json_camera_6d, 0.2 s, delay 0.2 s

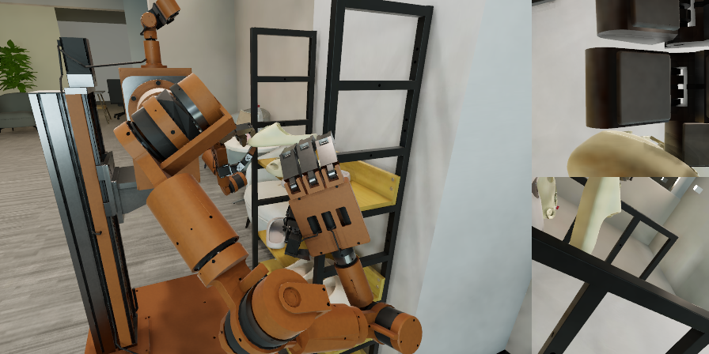R 87 23 691, 10 -11 99, -48 86 14, 81, tips -133 -43 139, -184 -134 130, -161 -164 126, -135 -189 114. L -45 -129 1082, 96 -14 24, -13 -99 -4, 0, tips -141 68 119, -134 105 118, -64 80 88, -42 104 77. Camera 1230, 0 -94 -34
{"right": {"position": [0.087, 0.023, 0.691], "rotation": [0.871, 0.491, -0.031, -0.483, 0.865, 0.140], "gripper": 0.081, "thumb": [-0.133, -0.043, 0.139], "index": [-0.184, -0.134, 0.130], "middle": [-0.161, -0.164, 0.126], "ring": [-0.135, -0.189, 0.114]}, "left": {"position": [-0.045, -0.129, 1.082], "rotation": [-0.244, -0.012, 0.970, -0.129, -0.991, -0.045], "gripper": 0.000, "thumb": [-0.141, 0.068, 0.119], "index": [-0.134, 0.105, 0.118], "middle": [-0.064, 0.080, 0.088], "ring": [-0.042, 0.104, 0.077]}}

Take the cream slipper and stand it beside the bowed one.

{"right": {"position": [0.087, 0.023, 0.691], "rotation": [0.870, 0.491, -0.031, -0.483, 0.864, 0.140], "gripper": 0.080, "thumb": [-0.133, -0.043, 0.139], "index": [-0.184, -0.134, 0.129], "middle": [-0.162, -0.165, 0.126], "ring": [-0.135, -0.189, 0.114]}, "left": {"position": [-0.032, -0.150, 1.160], "rotation": [-0.537, -0.032, 0.843, -0.188, -0.970, -0.156], "gripper": 0.000, "thumb": [-0.141, 0.068, 0.119], "index": [-0.134, 0.105, 0.117], "middle": [-0.064, 0.080, 0.087], "ring": [-0.042, 0.104, 0.077]}}
